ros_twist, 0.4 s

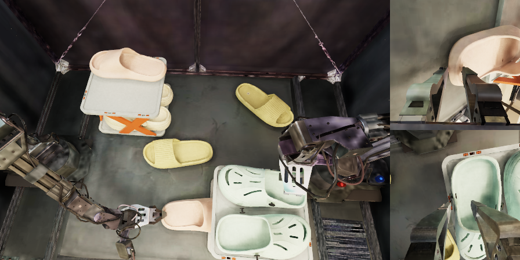R -64 -253 260, -3 -24 -97, -99 14 0, 30. L -167 90 34, 2 -67 -74, 1 -74 67, 20. Camera -218 -23 850, 40 2 -91, 4 -100 0

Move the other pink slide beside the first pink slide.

right_twist: {linear: {x: 0.000, y: 0.000, z: 0.000}, angular: {x: 0.00, y: 0.00, z: 0.00}}
right_gripper: {position: 0.031}
left_twist: {linear: {x: 0.002, y: 0.001, z: -0.001}, angular: {x: 0.00, y: 0.00, z: 0.00}}
left_gripper: {position: 0.000}
